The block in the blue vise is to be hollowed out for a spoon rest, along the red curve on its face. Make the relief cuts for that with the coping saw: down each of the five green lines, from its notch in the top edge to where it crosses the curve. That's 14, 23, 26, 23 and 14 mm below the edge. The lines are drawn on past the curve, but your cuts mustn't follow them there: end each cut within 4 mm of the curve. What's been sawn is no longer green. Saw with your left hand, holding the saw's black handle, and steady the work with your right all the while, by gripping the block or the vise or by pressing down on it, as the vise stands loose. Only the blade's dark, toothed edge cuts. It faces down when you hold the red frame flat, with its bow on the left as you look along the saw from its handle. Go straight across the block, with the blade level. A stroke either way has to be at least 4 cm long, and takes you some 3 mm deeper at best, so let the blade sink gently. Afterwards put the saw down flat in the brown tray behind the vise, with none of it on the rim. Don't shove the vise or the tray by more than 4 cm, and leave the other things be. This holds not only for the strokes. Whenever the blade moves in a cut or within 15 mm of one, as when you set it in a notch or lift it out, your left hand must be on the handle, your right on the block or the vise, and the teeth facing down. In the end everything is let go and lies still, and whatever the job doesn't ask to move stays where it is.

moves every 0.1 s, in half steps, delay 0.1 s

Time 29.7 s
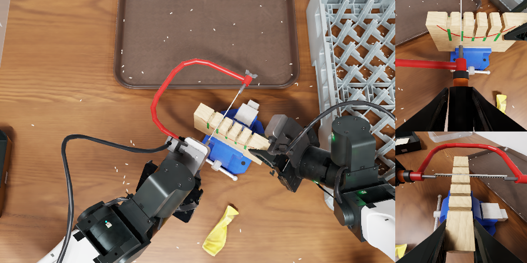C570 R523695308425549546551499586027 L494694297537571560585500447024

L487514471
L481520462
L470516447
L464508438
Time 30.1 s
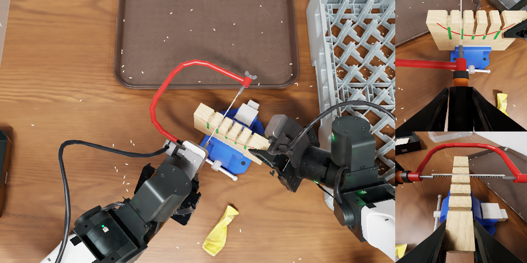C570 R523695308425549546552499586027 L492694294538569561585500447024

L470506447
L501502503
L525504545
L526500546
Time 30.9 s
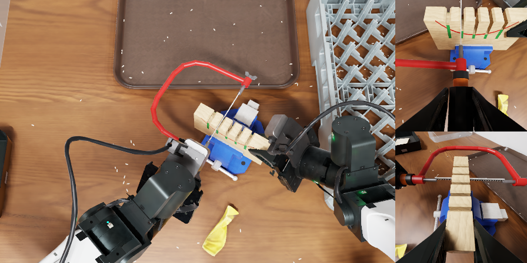C570 R523695308425549546552499586027 L494696297537571560585500447024

L489512472
L481520462
L470516447
L464508438
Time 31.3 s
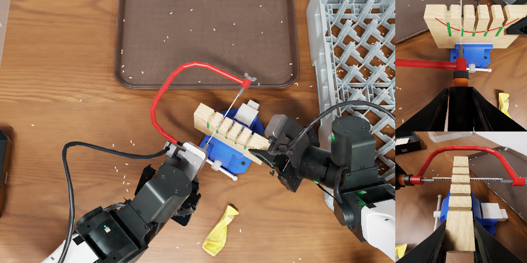C570 R523695308425549546552499586027 L492696294538569561585501447024

L471504450
L501502503
L524506547
L526502546
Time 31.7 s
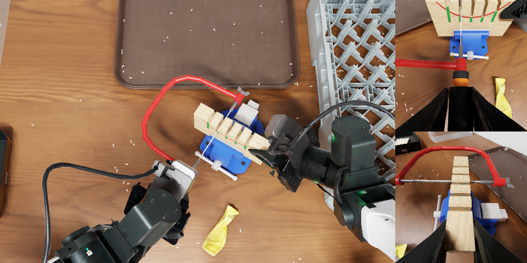C570 R523695308425549546552499586027 L489697289538569561585500447024

L531490555
L534486563
L530488557
L518460536
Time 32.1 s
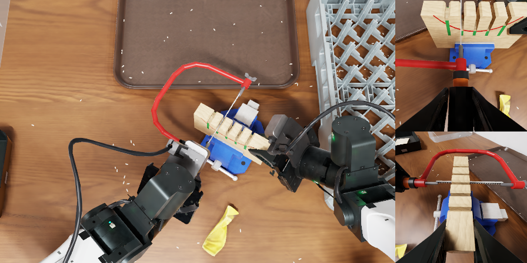C570 R523695308425549546552499586027 L494698297537571560585500447024

L511434519
L509404513
L511382514506500492490
L494402504510500489490
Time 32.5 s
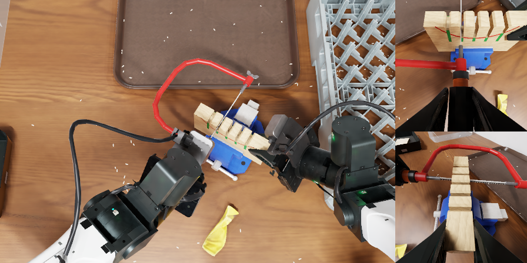C570 R523695308425549546552499586027 L494692297534575556585501447024

L478434491510500489490
L465470481505500494490
L468494480
L473512478
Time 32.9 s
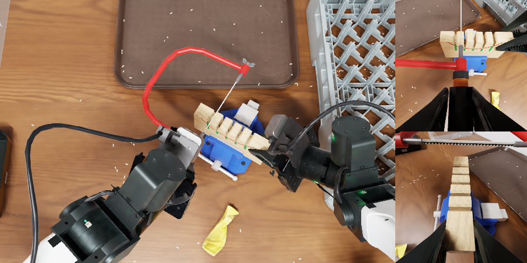C570 R523695308425549546552499586027 L490682295537571560585500448024

L478514481
L486510484
L488506488
L490506488
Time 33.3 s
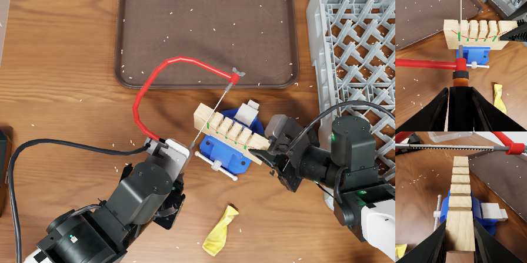C570 R523695308425549546552499586027 L487684291537571560585500448024

L490506488
L490506488
L491506491
L495504496
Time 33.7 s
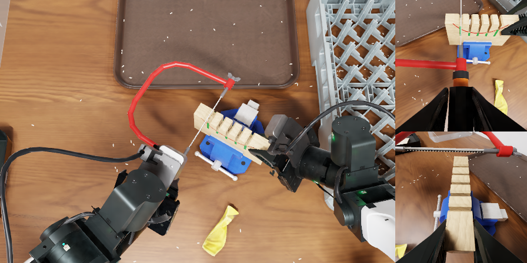C570 R523695308425549546552499586027 L485685289537571560585500448024

L499502497
hold
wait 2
L500514500
L500526500
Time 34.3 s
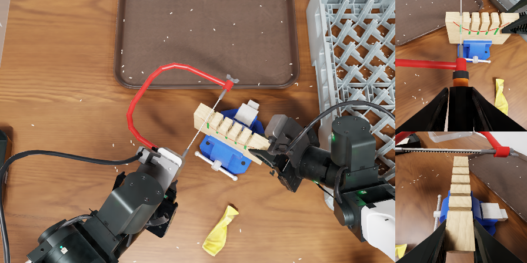C570 R523695308425549546552499586027 L484686289537571560585500448024

L502534501
L502534501
L502528501
L502522501
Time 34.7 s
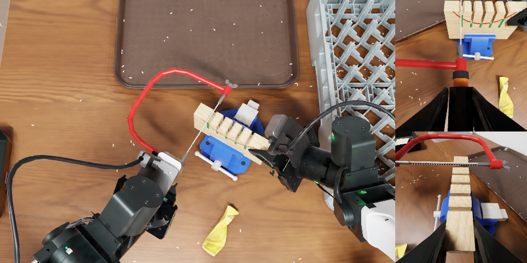C570 R523695308425549546552499586027 L484691289537571560585500448024

L515510529
L526506555
L525502550
L531486555
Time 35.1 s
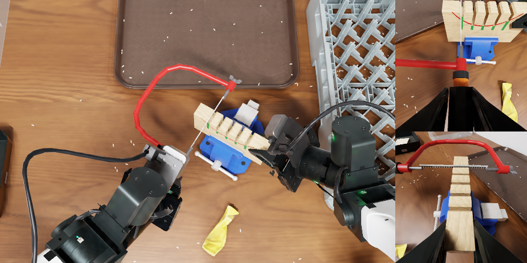C570 R523695308425549546552499586027 L486694294538571560585499447024

L533480565
L531480560
L507498512
L486514473
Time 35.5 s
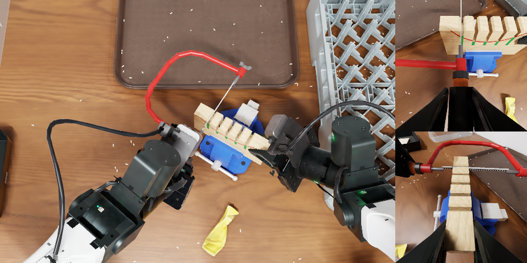C570 R523695308425549546552499586027 L490694301538572558584499446024

L479520461
L468518447
L462510437
L469508449
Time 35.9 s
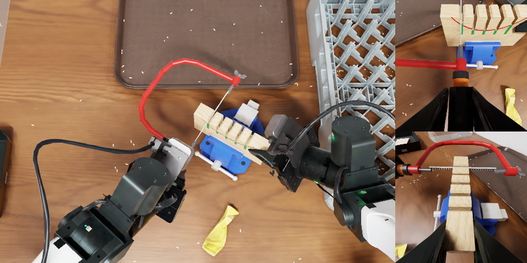C570 R523695308425549546552499586027 L486695294538570560584500446024

L487474476
L496448494
L508414506
L518396513503496495490
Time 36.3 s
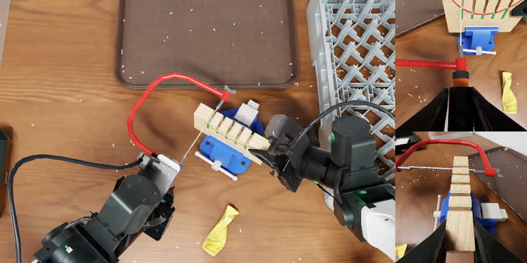C570 R523695308425549546552499586027 L482692288536573557584501446024

L515412532505496494490
L508438542505496494490
L500466540
L500480522
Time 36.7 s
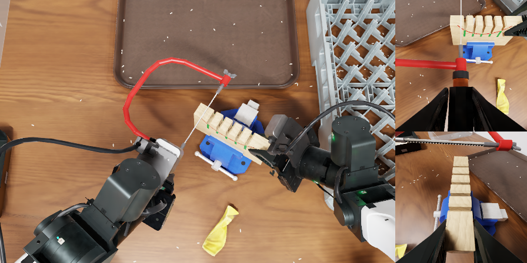C570 R523695308425549546552499586027 L482683292534574558586501449024

L505480507504506495490
L507482499505506494490
L504486497505504494490
L498496495503502495490
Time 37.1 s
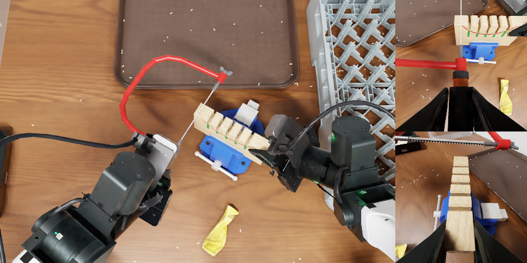C570 R523695308425549546552499586027 L481683292535573558586501448024

L497506492
L497508492
L500502496
hold
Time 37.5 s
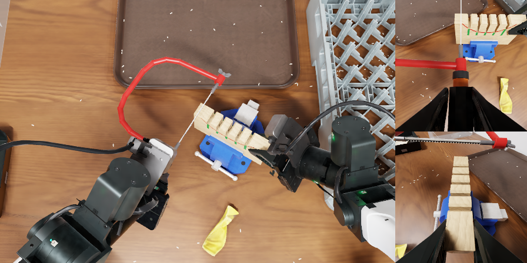C570 R523695308425549546552499586027 L480684291535573559586500448024

L504498500
L504498500
L504498500
hold
hold
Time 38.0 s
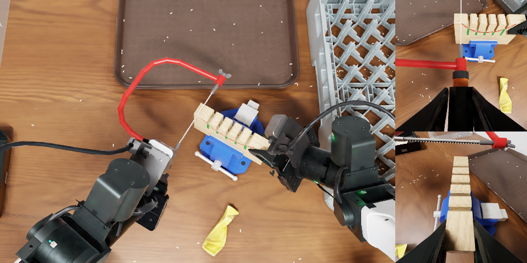C570 R523695308425549546552499586027 L481684291536573559585500448024

hold
hold
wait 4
L501482507501502503490
L503466512
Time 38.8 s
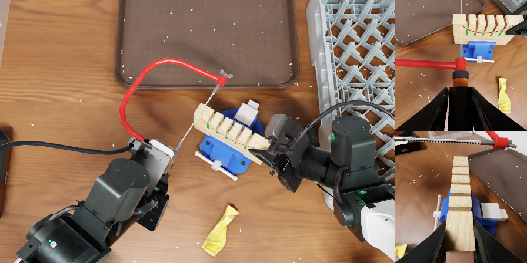C570 R523695308425549546552499586027 L481684291537573558585499448024

L512442553494512513490
L524418592491520518490
R500500500500500500529 L535436629489534519490
R500500500500500500529 L536472636484544519490
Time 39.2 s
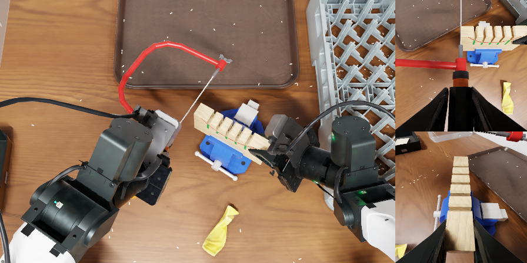C570 R523696308426549546552499586030 L481677301531579552584503446024

R500498500500500500522 L531502637483552512490
R496488505 L531518637484556506490
R501480503 L526534633488558497490
R509474500 L525544630492558489490
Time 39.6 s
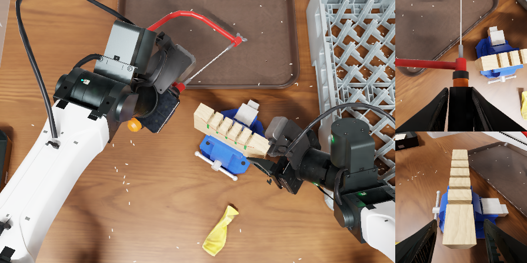C570 R524698307427551546553499585054 L483680327532588534572501431024

R525454494505498503500 L518558622495558482490
R537430492511496505500 L517566620500556478490
R535416493516494508500 L513576611507556472490
R529408496521492508500 L513582606511554468490
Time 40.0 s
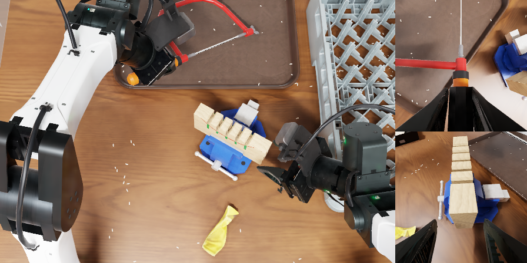C570 R529697303429556543555504584054 L483694349543588520554493416024

R517420497521492508500 L514584589516550468490
R508432502521492508500 L515584574520546468490
R499446506517492506500 L519574547519536471490
R497456510513494506500 L521562530516528477490
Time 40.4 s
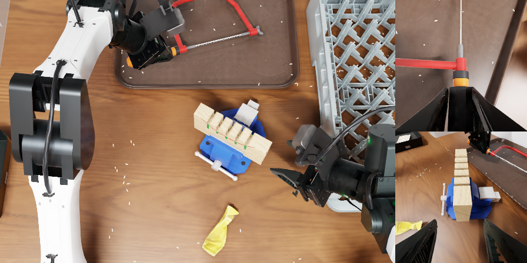C570 R533691300428553544553502584054 L481712365557581515535493406024

R497458512513496506500 L522540511509518482490
R498460513513496506500 L521534502503512488490
R498460513511498505500 L519522494499508493490
R498462513511498505500 L516518490496506494490
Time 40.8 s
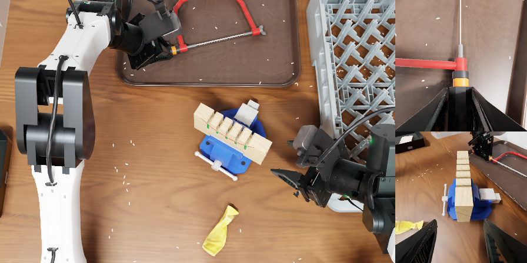C570 R533690300427552544552501585054 L481718369563576517528498404024

R497470510509498504500 L517516488494506495490
R497482505 L517516488494506495490
R498492504 L517516488494506495490
R501494503 L516514490494504495490
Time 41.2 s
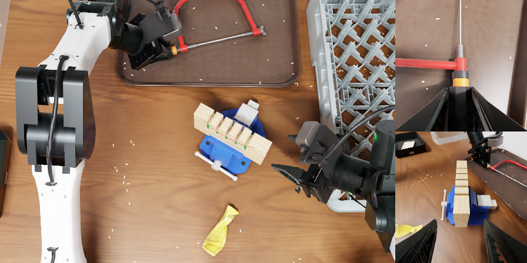C570 R533686301426549545551499586054 L481718369563576517527499404024

R501496503 L513512491495504496490
L511508492
L508506493
L507506495
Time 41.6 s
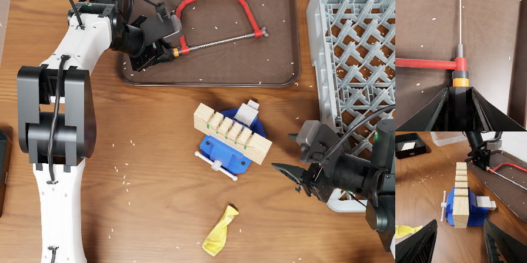C570 R533685301425549545551499586054 L482719368565574515526497403024

L506504496
L506504496
L504504495
L504502497
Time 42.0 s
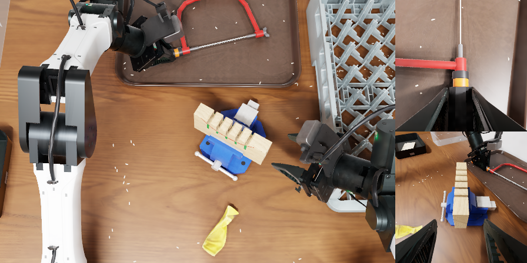C570 R533685301425549545551499586054 L482719368566574514525497403024

hold
hold
hold
L497502501499500502532
L497502501499500502532
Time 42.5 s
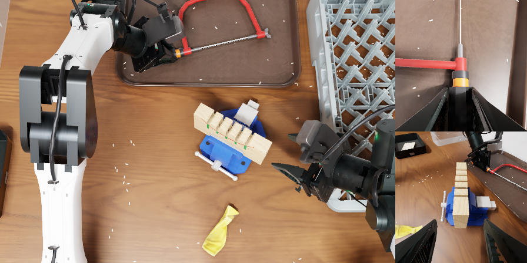C570 R533685301425549545551499586054 L483720368566574514525496403028

L498500504502500501524
L494496508
L494496508
L495498506
L495496506
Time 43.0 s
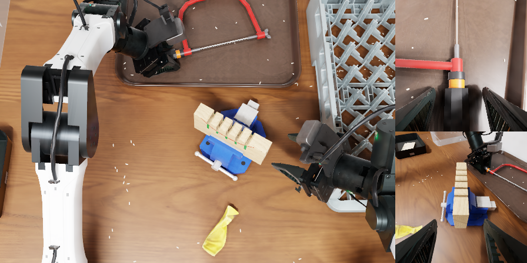C570 R533685302425549545551499586054 L484720367566574512524495403055

L496488505
L496480505
L496456505
L497434505
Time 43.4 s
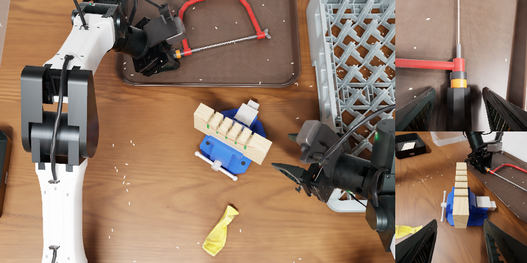C570 R533685302425549545551499586054 L483720367565575512524495403055

L497418505
L496404507507498499500
L496408509509498500500
L497410510512498499500
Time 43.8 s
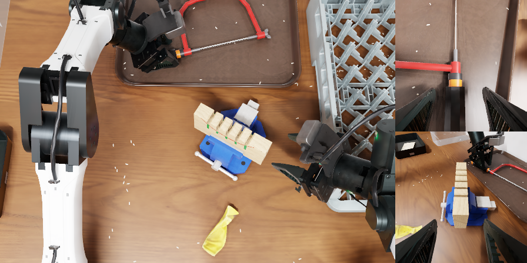C570 R533685302425549545551499586054 L483715366565576509524491403055

L497420512512498497500
L497430510512498497500
L498438508510498498500
L499440506510500498500
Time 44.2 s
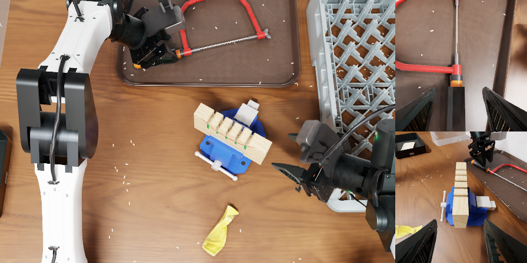C570 R533685302426549545552499586054 L483711367565576510524492403055

L496440507510498498500
L496444507510498498500
L497450505510500498500
L499466502505500498500
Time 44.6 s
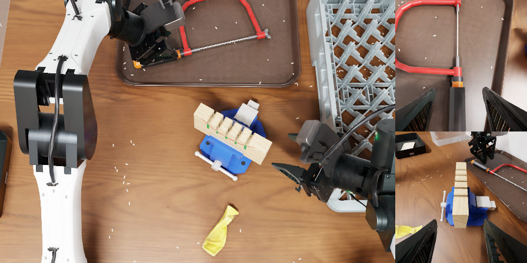C570 R533685302426549545552499586054 L483707367565575512524494403055

L500486500
hold
L501504498
L501504498
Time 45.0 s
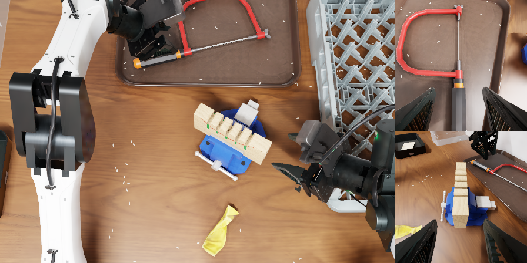C570 R533685302426549545552499586054 L483703368565575513524496403055

L502504501
hold
L502504501
L501506498
L501508498
L501508498
L501508498
L501508498
L501508498
L501508498
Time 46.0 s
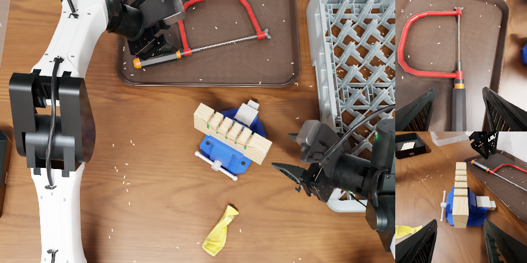C570 R533685302426549545552499586054 L483703368565575513524496403055

L499508497
L499508497
L499508497
L501508498
L499508497
L499508497
L499508497
L499506497
L499508497
L499508497
L499506497
L500504500
hold
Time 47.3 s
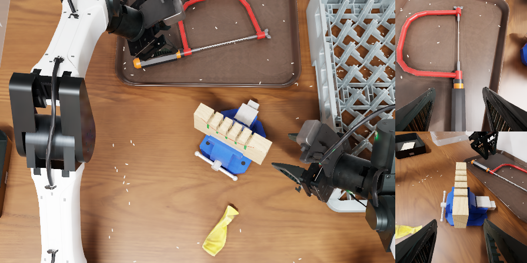C570 R533685302426549545552499586054 L483703368565575513524496403055

done
